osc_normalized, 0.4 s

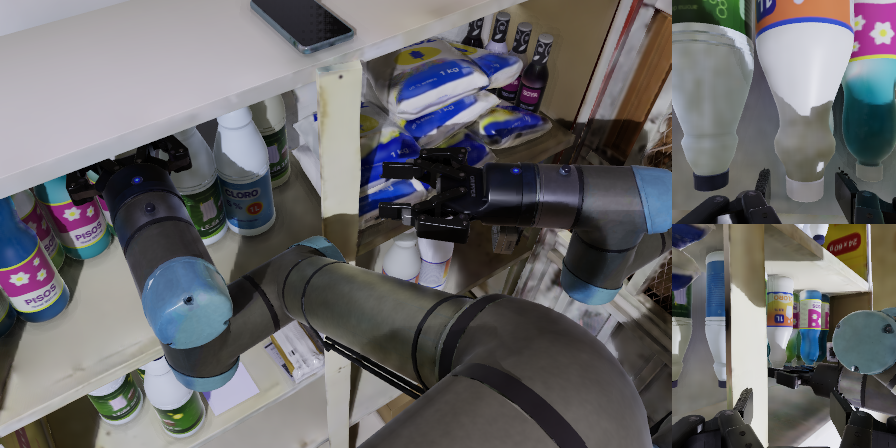R 421 115 206, 63 77 -7, -77 64 0, 65. L 652 368 242, 100 -7 -5, 7 100 0, 55. Camera 20 443 712, 57 -36 -74, -54 -84 0

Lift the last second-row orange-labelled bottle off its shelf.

[0.000, 0.000, 0.000, 0.000, 0.000, 0.000, -0.50, 0.049, -0.005, 0.002, 0.000, 0.000, 0.000, -0.28]
